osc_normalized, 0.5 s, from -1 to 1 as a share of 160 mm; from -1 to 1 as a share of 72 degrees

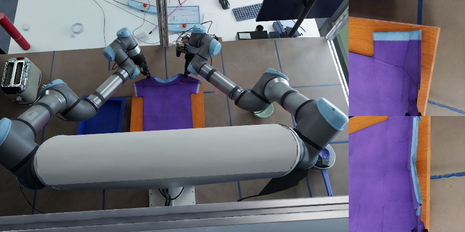R 648 -131 156, -42 26 -87, 90 -2 -44, 12. L 655 98 165, -42 -35 -84, 90 -2 -44, 11. Camera -192 -11 1624, 36 -2 -93, -7 -100 -1

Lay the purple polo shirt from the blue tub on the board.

[0.000, 0.000, 0.000, -0.002, 0.001, 0.000, 0.99, 0.000, 0.000, 0.000, 0.000, 0.000, 0.000, 1.00]
